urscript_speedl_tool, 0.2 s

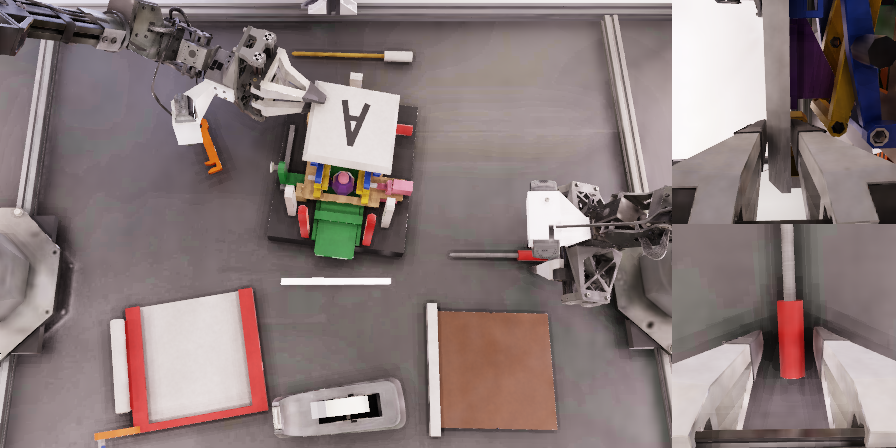R 290 782 199, -35 94 0, 4 2 100, 28. L -17 688 377, 93 8 -37, -9 100 0, 12. Camera 798, 1 96 30, 100 -1 0

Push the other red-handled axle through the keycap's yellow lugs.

speedl(in_tool([0.005, -0.002, -0.021, 0.00, 0.02, 0.01]), a=5) # right
rq_move(137) # right
speedl(in_tool([0.000, 0.000, 0.000, 0.00, 0.00, 0.00]), a=5) # left
rq_move(255) # left
